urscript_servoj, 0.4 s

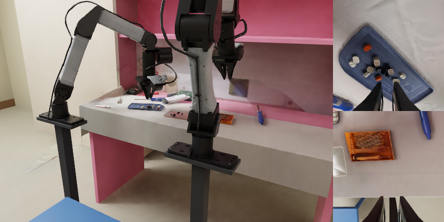R joints 6 69 71 -73 2 5, 247 -290 197, 32 -1 -95, 0 -100 1, 18. L joints -40 114 88 -65 -2 73, 289 73 62, 2 2 -100, -92 40 -1, 14. Camera -660 -584 373, 81 49 -31, 51 -86 0
servoj([0.1051, 1.2100, 1.2338, -1.2688, 0.0403, 0.0943]) # right
rq_move(209) # right
servoj([-0.7039, 1.9908, 1.5439, -1.1283, -0.0330, 1.2807]) # left
rq_move(219) # left

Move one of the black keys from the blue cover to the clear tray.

rq_move(212) # right
servoj([-0.6961, 2.0214, 1.5038, -1.0713, -0.0055, 1.4065]) # left
rq_move(221) # left
